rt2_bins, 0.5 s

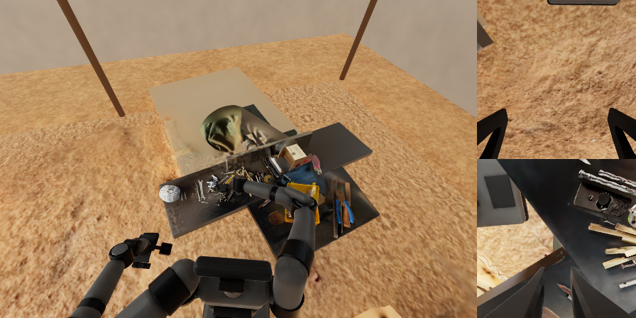R 439 -1 86, 0 0 -100, 99 -10 0, 23. L 125 370 140, 1 0 -100, -100 0 -1, 89. Camera -117 -14 1102, 64 3 -77, 6 -100 1

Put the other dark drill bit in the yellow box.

0 132 186 129 128 128 126 188 128 128 128 128 128 128 2
